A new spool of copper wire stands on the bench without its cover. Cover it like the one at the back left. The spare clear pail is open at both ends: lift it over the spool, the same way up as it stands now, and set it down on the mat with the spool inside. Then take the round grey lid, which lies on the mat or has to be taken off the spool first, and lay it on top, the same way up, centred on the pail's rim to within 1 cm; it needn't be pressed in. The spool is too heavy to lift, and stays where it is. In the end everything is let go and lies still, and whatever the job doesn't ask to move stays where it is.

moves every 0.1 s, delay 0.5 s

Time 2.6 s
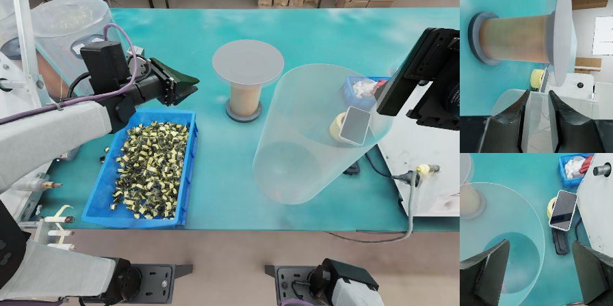C560 R570554313521538590597499478056 L476585358564525573531405506021

R502488501509502499500 L516496502502506490500
R502488501508502499500 L515496502502506490500
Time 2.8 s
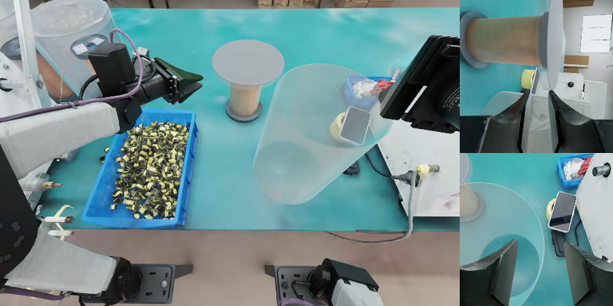C560 R570555313522537590597498477056 L478586360566522572525403506021

R502488501508502499500 L514495502502506490500
R502487501508502499500 L513493501503506492500
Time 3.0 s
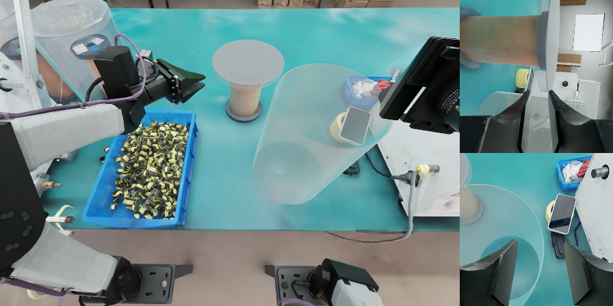C560 R570555313523534591597498476056 L480586361568517571519402506021

R502487501508502499500 L511491500503505494500
R502486500508502499500 L509489498504505496500
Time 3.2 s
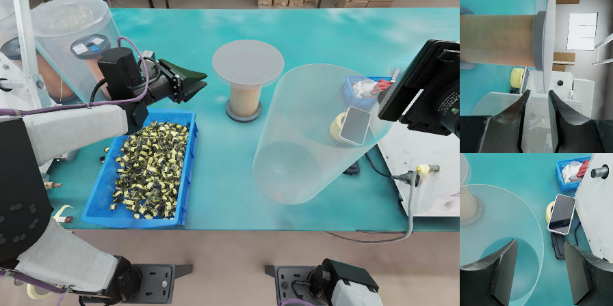C560 R570556314523534591597498476056 L481587362569515570515401506021

R502484500508502499500 L508488498505504497500
R502484500507502499500 L508490498505504498500
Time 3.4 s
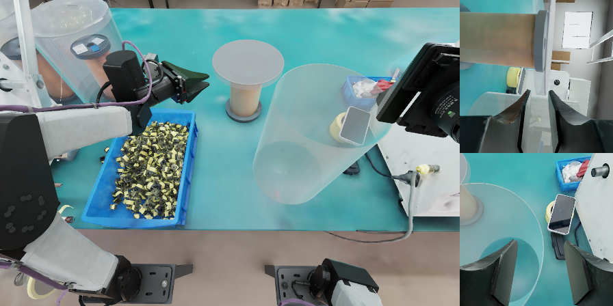C560 R570556314523533591597498476056 L483588362571513570511401507021

R502485500507502499500 L507491499504504498500
R501487500506502499500 L506493499503503498500
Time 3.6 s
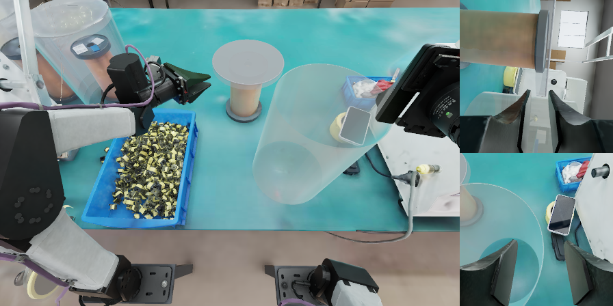C560 R570557314523533591597498476056 L483589363571512569509401508021

R501491500505501500500 L504495500502502499500
R500496501 L502495501
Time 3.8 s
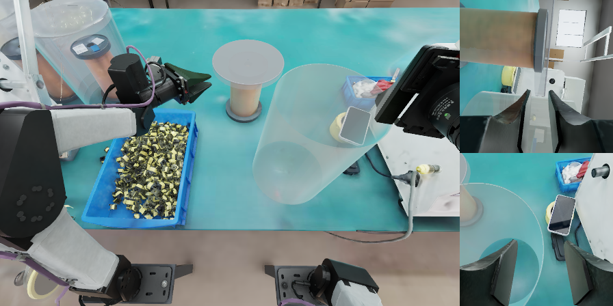C560 R570557314523533592597498476056 L483588363572511569508401508021

L501496501
R500502501
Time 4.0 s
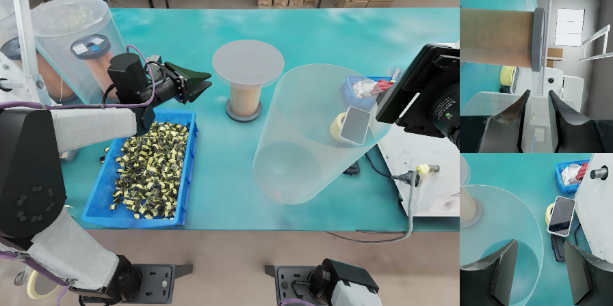C560 R571555314524530592597499475056 L484587362573509568507400506021

R501502500
R501503500
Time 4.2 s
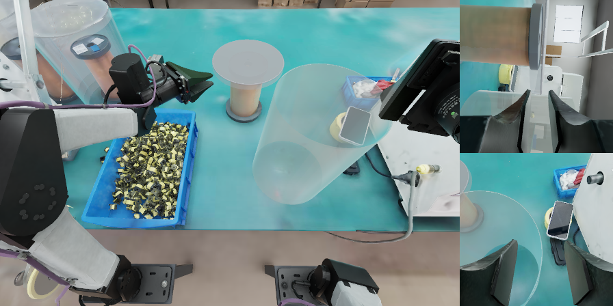C560 R571553313525527593597499474056 L485587362574508567506400505021

R500502500
R499502501
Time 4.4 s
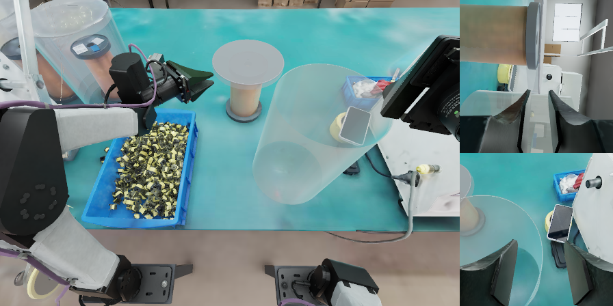C560 R571552314525526593597499474056 L485586362574507567506400504021

R499502501
R499502501
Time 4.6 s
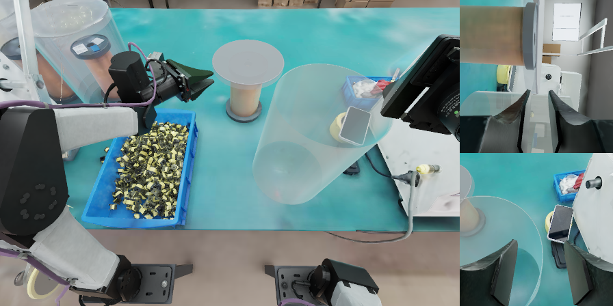C560 R571552314525526593597500474056 L485585362574507567506400504021

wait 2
L507505503499501500500
L515508505498503500500
L518508508499503500500
L516505508
L510500508
L506496509
L504495509
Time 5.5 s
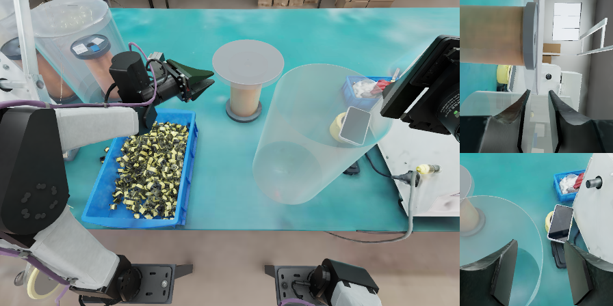C560 R571552314525526593597500474056 L487586363575507565506400504021

L504497509498498500500
L501502507496498501500
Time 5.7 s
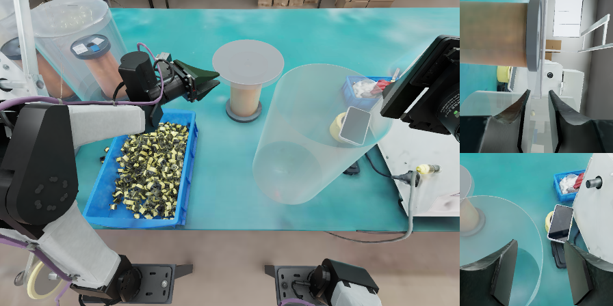C560 R571552314525526593597500474056 L490587364577507564506400504021

L500505506496497501500
L498507504495497501500
